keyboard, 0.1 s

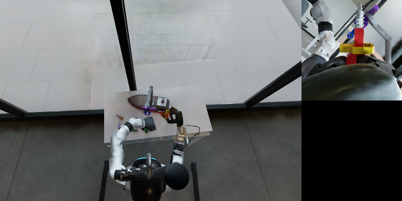R 94 857 310, -97 -25 6, 22 -68 71, 16, tips -28 74 131, -23 91 128, -57 44 58. L -15 1054 263, -17 96 -24, 99 17 -2, 32, tips 24 57 122, 24 93 126, 50 34 46. Camera 1100, 1 91 42, 100 -1 0

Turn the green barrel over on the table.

R> x16 L> s1 z7
